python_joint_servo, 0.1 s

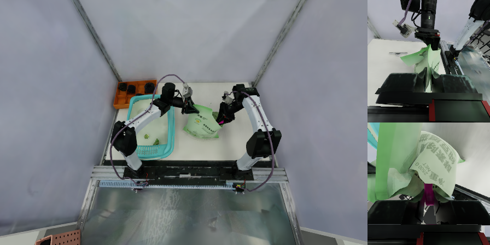R joints 5 95 92 -84 -35 8, 256 -183 224, 0 58 -82, -5 -82 -57, 20. L joints -32 100 80 1 65 8, 302 -59 280, -13 -98 -13, -98 11 16, 10. Camera -162 -7 970, 49 3 -87, 2 -100 -3
right.servo_j([0.092, 1.654, 1.599, -1.466, -0.605, 0.145])
right.gripper.move(0.020)
left.servo_j([-0.556, 1.743, 1.403, 0.015, 1.134, 0.136])
left.gripper.move(0.010)

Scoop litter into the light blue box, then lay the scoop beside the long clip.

right.servo_j([0.094, 1.694, 1.628, -1.428, -0.626, 0.548])
right.gripper.move(0.000)
left.servo_j([-0.569, 1.755, 1.420, 0.004, 1.096, 0.170])
left.gripper.move(0.000)
